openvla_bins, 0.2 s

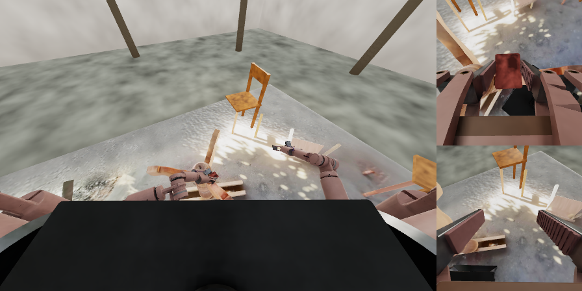R 436 5 883, -3 -18 98, 100 2 3, 81. L -34 202 813, 45 20 87, 61 64 -46, 43. Base. Camera 1657, 0 -59 -81

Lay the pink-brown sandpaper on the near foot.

128 128 128 128 128 128 254 151 153 104 127 147 154 116 128 128 128
